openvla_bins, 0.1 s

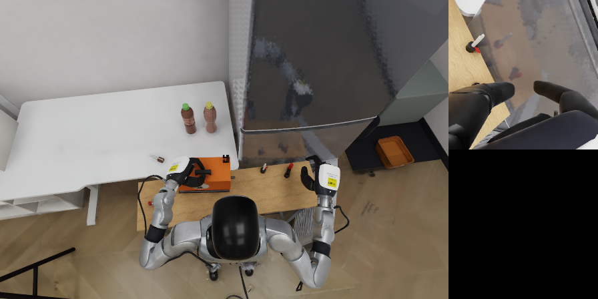R 333 59 982, -40 -43 81, 32 -89 -31, 25, tips -19 103 186, -19 141 195, -18 101 111, -37 101 107, -57 105 101. L -87 94 1015, 78 12 61, -13 -93 35, 15, tips 9 105 187, 12 136 192, 12 102 112, 31 108 109, 50 113 101. Camera 1120, -1 -46 -89

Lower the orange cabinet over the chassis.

128 128 128 128 128 128 68 128 128 128 128 128 128 128 128 128 128 128 128 128 128 128 128 129 130 128 128 128 0 128 128 128 128 128 128 128 128 128 128 128 128 128 128 128
